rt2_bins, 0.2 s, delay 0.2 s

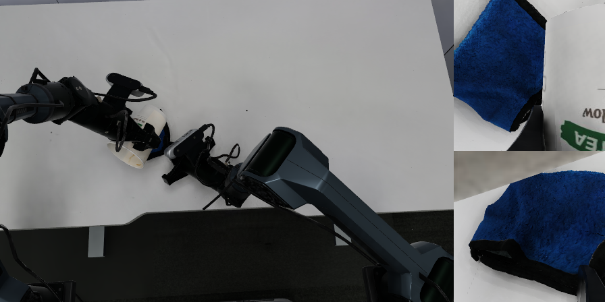R 326 103 17, 56 67 -50, 68 -71 -19, 15. L 322 153 116, 2 -37 -93, -48 -82 31, 72. Camera 15 -14 942, 31 -2 -95, -5 -100 0

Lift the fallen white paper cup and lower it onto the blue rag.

0 128 128 128 128 128 128 218 136 131 112 128 128 128 97
